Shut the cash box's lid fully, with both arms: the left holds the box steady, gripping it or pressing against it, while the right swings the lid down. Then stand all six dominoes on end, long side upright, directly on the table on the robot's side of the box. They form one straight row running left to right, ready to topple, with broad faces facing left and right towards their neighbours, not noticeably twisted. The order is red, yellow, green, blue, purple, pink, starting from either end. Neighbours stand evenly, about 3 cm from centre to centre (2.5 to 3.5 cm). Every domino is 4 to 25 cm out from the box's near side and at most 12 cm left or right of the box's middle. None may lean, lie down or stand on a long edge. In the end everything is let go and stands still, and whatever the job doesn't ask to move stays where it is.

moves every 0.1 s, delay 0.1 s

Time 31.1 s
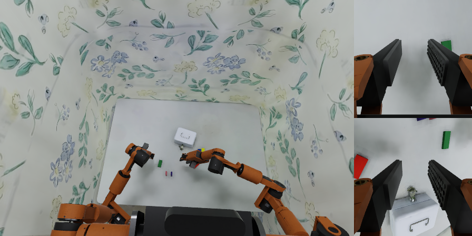C564 R508812334460590517411458517033e608759287 L456816343511597522594497465033e419776265

R532510517523491478500
R532515517518494482500
R532519516513496486500
R530520514509498489500
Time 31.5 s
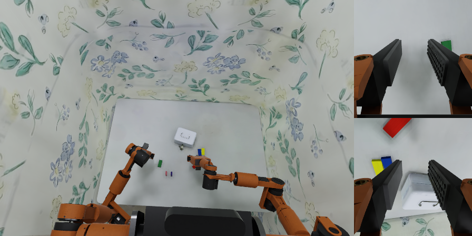C564 R522817341486590542401487495033e608757289 L456816343511597522594497465033e419776265

R524519510506499492500
R517516507504499494500
R509510504502499497500
R503506501
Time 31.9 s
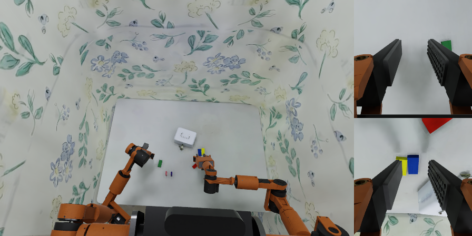C564 R532825345496587549400500493033e611758287 L456816343511597522594497465033e419776265

R501503500e499503496
Re497503496
hold
hold
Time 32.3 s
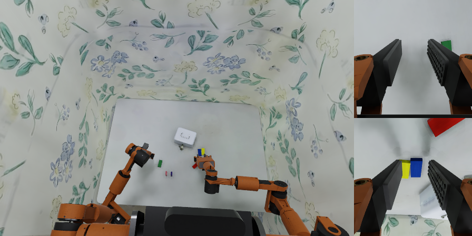C564 R533826345496587549400500493033e611759286 L456816343511597522594497465033e419776265

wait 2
R499504499
R499508498
R499510501
R498511503
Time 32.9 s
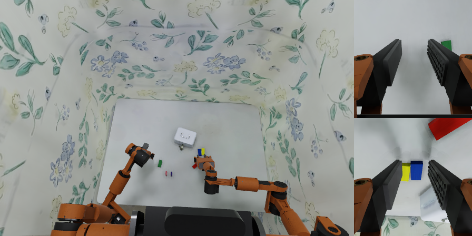C564 R533829345496587549400500492033e611759286 L456816343511597522594497465033e419776265

R498506508
R498502513
R498501514
R498500514
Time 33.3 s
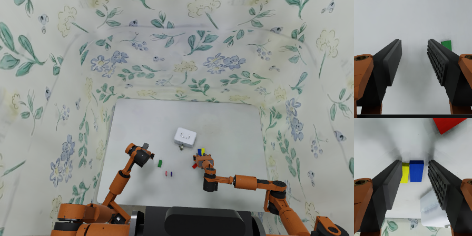C564 R532831350496587549400500493033e610759287 L456816343511597522594497465033e419776265

R498500510
R499500507
R500500500
R500500494
